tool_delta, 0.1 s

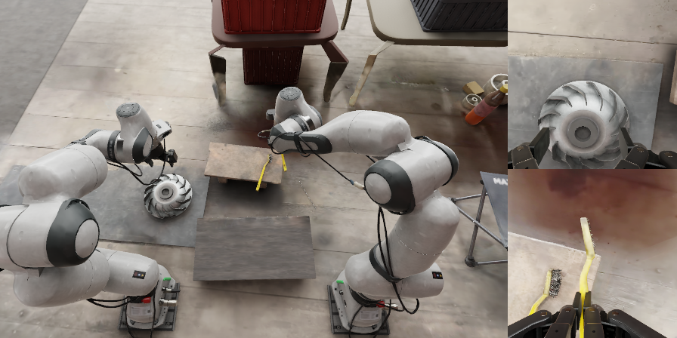R 108 1061 633, 0 100 0, 99 0 12, 8. L -380 1022 544, 0 100 0, 100 1 -2, 78. Camera 1210, -1 89 46, 100 1 0

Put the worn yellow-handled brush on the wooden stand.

R504475501500500504492 L500500500500500500499
